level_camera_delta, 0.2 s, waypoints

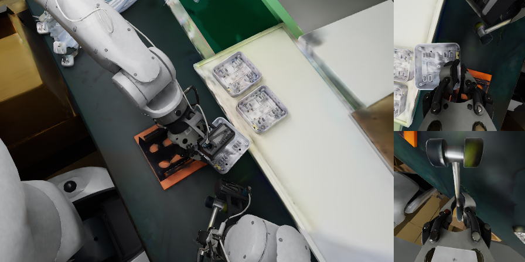R 23 694 -33, -35 94 1, 89 33 -30, 10. L 20 671 154, 48 75 -45, -68 0 -73, 2. Camera 767, 0 95 31, 100 0 0

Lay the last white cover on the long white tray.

R529537490489498476490 L562500495500487500498
